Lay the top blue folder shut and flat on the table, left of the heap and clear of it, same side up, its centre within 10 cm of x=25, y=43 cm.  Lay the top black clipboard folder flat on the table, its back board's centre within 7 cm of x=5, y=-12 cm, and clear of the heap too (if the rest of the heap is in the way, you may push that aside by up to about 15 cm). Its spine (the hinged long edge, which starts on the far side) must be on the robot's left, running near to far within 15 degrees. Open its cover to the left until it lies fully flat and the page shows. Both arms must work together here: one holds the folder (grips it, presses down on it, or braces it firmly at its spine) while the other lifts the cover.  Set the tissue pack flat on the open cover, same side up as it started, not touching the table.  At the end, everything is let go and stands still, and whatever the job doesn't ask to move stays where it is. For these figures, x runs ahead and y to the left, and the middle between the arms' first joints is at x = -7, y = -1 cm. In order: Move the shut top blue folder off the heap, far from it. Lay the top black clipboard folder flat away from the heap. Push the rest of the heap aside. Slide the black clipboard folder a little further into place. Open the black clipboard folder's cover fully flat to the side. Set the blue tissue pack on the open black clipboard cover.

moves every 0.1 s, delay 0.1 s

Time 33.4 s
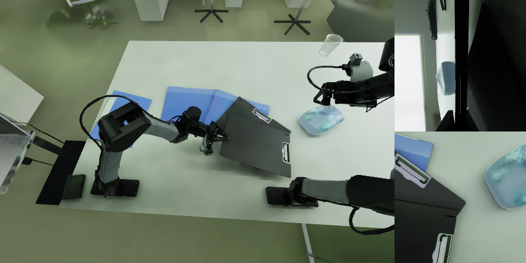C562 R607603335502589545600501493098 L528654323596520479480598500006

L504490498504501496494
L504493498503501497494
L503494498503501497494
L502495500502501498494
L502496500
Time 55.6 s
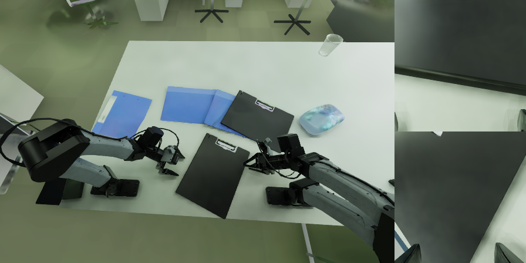C562 R548668297422562507561578491050 L475672297579556475471497404081

R498512499 L507500499501504492500
R499513499 L507502499501504493500
R498512499 L507501499501505493500
R498508500 L506500498500504493500
R499506499 L504499497500504495500
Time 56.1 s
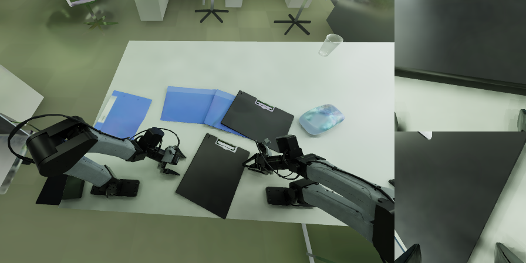C562 R547670297422562507561579491050 L476674297581554475471500404081

R499505499 L502499496499504496500
R500506497 L502499496499503496500
R500506497 L502499496499503496500
R500506497 L502499496499503496500
R500505497 L501499496499503497500
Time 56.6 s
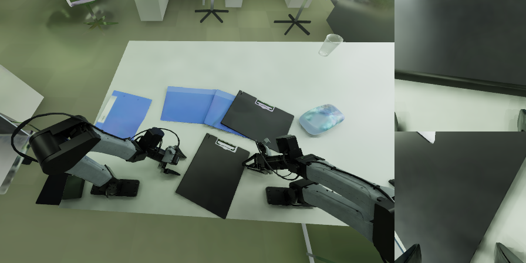C562 R547670298421561508560579493050 L477674297581552475470501405081

R501505497 L501499497499503498500
R502505496 L500499498
R502505496498500498500
R502505496498500498500
R502505496498500498500
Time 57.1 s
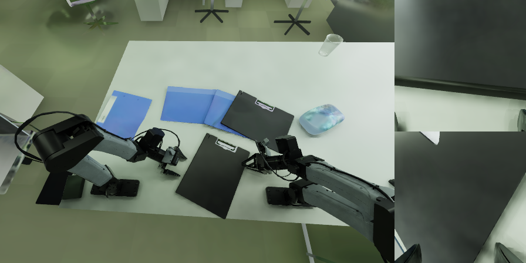C562 R546670298421560508560580493049 L477674296582551472467500405081

R502505496498500498500
R502504496498500498500
R502504496
R502504496497500498500
R502504497498500498500 L501499502
R502503497
R502502498
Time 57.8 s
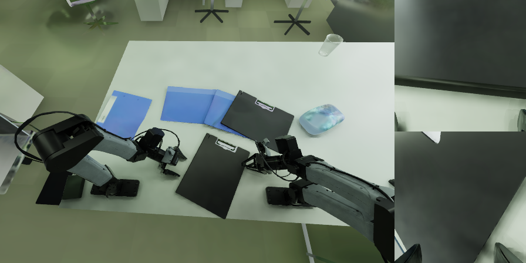C562 R546670298421560508560580494049 L477674296581550471467500406081

R502503498
R502503498
R502503498
R502502498
R502502498
R502502498
R502503498
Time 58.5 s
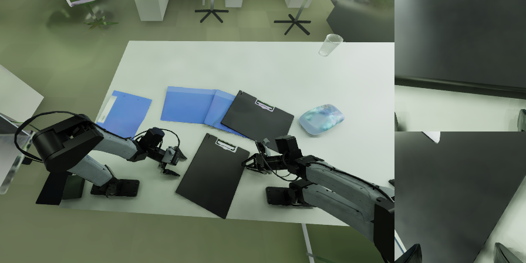C562 R546670298421560508560580494049 L477674296581551471467500406081

R501502498
R501502499
R501502499
R501502499
hold
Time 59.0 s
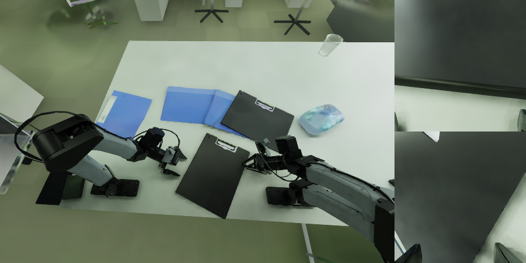C562 R546670297421561508560580494049 L477674296581551472467500406081

R499499501 L503499499
R497498502 L506499498
R495498503 L508499497
R494499505 L510499496
R497498510 L511499492500497499500
R501498516 L511500489500493499500
R503498520 L510501486500491500500
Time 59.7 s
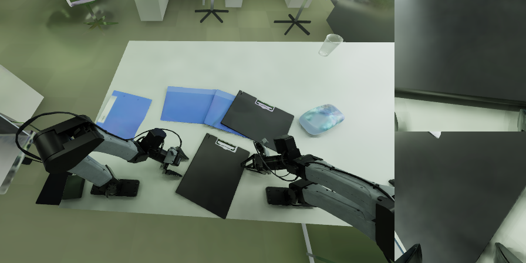C562 R545671297421562505561579493049 L480673295582550473469501405081

R505498522 L508502486499488500500
R506498525505502500500 L510500489500487500500
R507499528507502499500 L511499491501486499500
R507499530508502498500 L512499492501485499500
R506499533510502498500 L512499493501484499500
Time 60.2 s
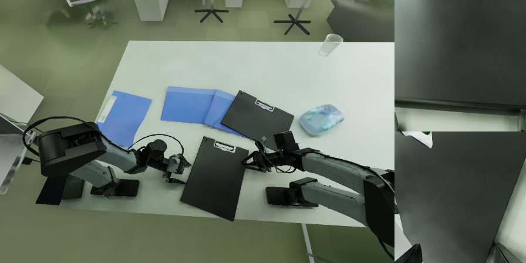C562 R546670299419559500559580487049 L483673287584551480477500403081

R506499535511502497500 L512500494501484500500
R506500536512502497500 L512500496501483500500
R507501536512503496500 L512501497501482500500
R507501537512503496500 L511502498501482500500
R506501533513503496500 L507503503501485500500
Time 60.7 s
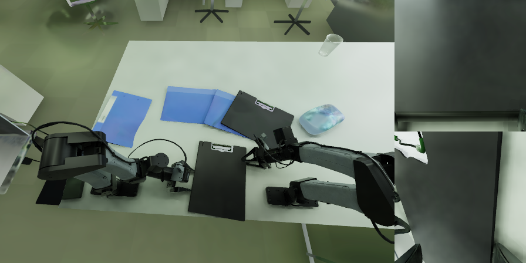C562 R547670303419558498558580485049 L488673280586551489487500401081

R505501530513502496500 L503503508501488500500
R505501527513502496500 L501502523501492500500
R505501527513503496500 L500502536501494500500
R504501527512503496500 L501502545501497500500
R504501526512503496500 L501502541
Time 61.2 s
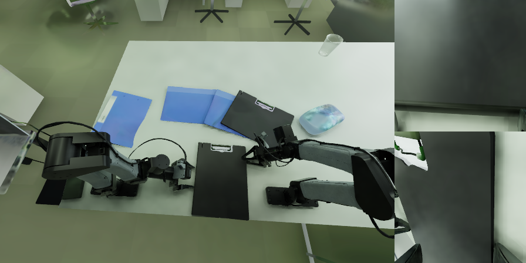C562 R547670304419559498558580485049 L489673290586551501501500400081

R504501526512503496500 L500503519501506500500
R504503526512503496500 L499503513501508500500
R504505526512503496500 L498504510500508501500
R505506526512503496500 L499504514500507501500
R505506526512503496500 L499503509500506501500
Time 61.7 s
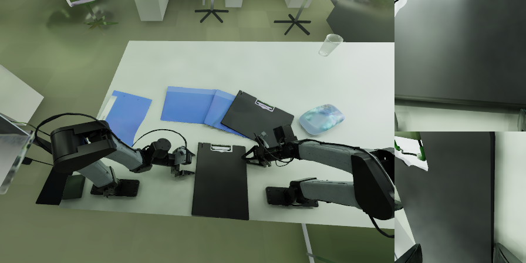C562 R547670305419558498558581486049 L490673302586550501500501400081

R505506525511503495500 L499505503499506501500
R506506524511503495500 L498506502499506501500
R506506524511503494500 L499505505499505501500
R506506524511503494500 L500503505499504500500
R506506524511504494500 L500503503499504500500
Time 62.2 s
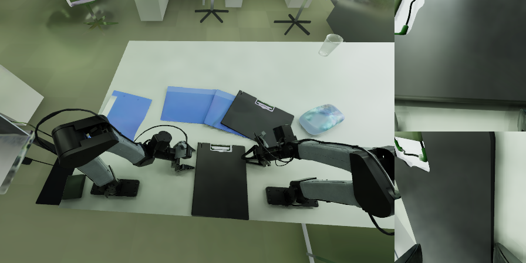C562 R547670305418557498557581486048 L490673307586551499498501400081

R506506524511504494500 L499504502499504500500
R506506524511504494500 L499504503499504501500
R507506524511504494500 L499503503499504500500
R507506525511504494500 L500503499499503500500
R507506524511504494500 L499504496499503500500
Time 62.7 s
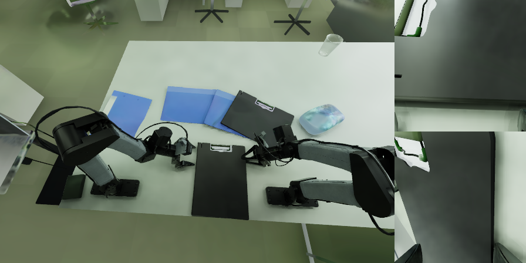C562 R547670305418557498557581486048 L490673310586550498496501400081

R506506524511504494500 L499504494499503501500
R506506524511504494500 L499503494499503500500
R506506524511504494500 L500503495
R507506524511504494500 L500502495
R507507524511504494500 L500502496
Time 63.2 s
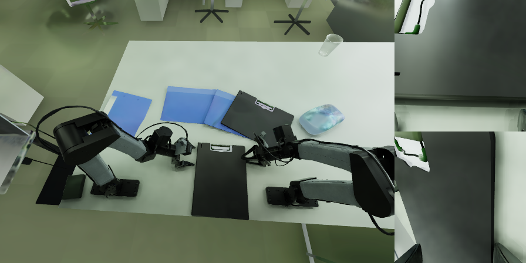C562 R547670305418557498557581486048 L490674309586551496495500400081

R507506524511504494500 L500501497
R506506524511504494500 L500501498
R506506524511504494500 L500501498
R506506524511504494500
R507506524511504494500
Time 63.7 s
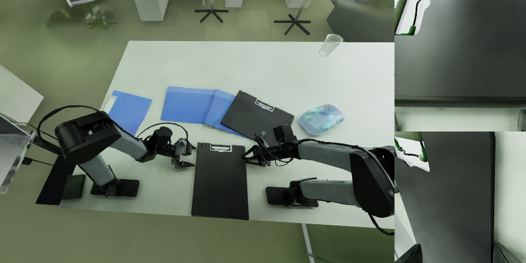C562 R547670305418557498557581486048 L490674309586550495494500400081

R507506524511504494500
R500500500500500500500 L500500500
hold
R501500502
R501500503
R502497503
R503494503
R505493503503502498500
R507491506507502498500
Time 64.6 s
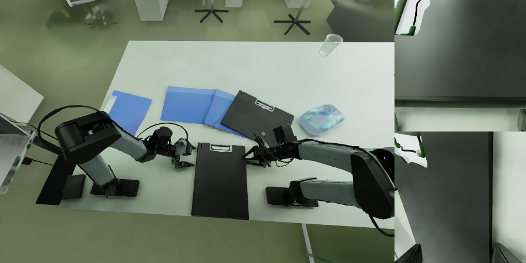C562 R547670303419559497559580485049 L490674309586550495494500400081

R508490509511503498500
R507489511513502499500
R505488513513502500500
R501488515512501502500
R498488516510501504500
